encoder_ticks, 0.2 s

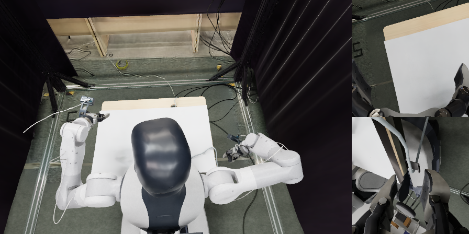R joints 65 -18 -115 -97 43 -14 50, 241 -393 31, -5 52 -85, -15 -85 -51, 35. L joints 91 -49 -111 -125 36 -4 -74, 460 361 305, 80 -17 -58, -24 -97 -4, 126. Camera -166 -39 1319, 49 -3 -87, -5 -100 1
2788,1840,745,939,2535,1889,2618,35,3081,1486,786,630,2462,2007,1206,126

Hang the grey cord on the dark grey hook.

2864,1755,650,951,2595,1818,2649,50,3081,1486,786,630,2462,2007,1206,126
